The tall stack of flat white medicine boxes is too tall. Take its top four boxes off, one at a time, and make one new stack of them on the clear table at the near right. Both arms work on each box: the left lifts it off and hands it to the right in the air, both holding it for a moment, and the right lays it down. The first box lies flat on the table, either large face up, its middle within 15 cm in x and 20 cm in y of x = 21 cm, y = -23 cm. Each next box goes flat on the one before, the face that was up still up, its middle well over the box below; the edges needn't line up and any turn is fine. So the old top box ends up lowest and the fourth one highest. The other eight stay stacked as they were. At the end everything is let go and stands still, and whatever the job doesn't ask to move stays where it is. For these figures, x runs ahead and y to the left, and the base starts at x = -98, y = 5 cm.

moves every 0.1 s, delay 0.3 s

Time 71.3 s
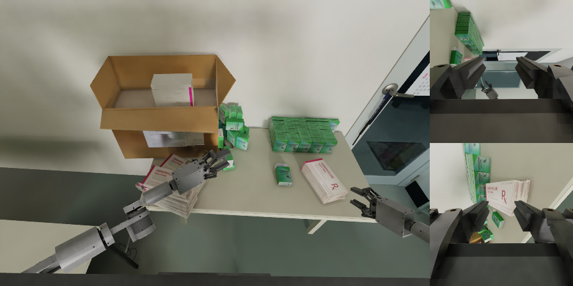C548 R643695355480558579514582444045e627630219 L511647368585499553500400499053e385640266 E500548

done
